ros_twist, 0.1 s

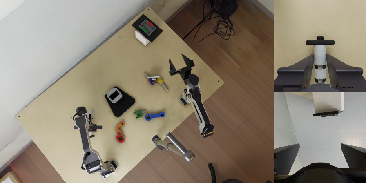R 229 -420 170, 96 -28 -1, 28 95 12, 88. L 258 277 49, -14 16 -98, 66 75 3, 26. Camera 44 72 1495, 14 -13 -98, -66 -75 0

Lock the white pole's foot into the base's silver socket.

right_twist: {linear: {x: 0.000, y: 0.000, z: 0.000}, angular: {x: 0.00, y: 0.00, z: 0.00}}
right_gripper: {position: 0.088}
left_twist: {linear: {x: 0.032, y: -0.110, z: 0.027}, angular: {x: -0.22, y: -0.67, z: 0.29}}
left_gripper: {position: 0.011}
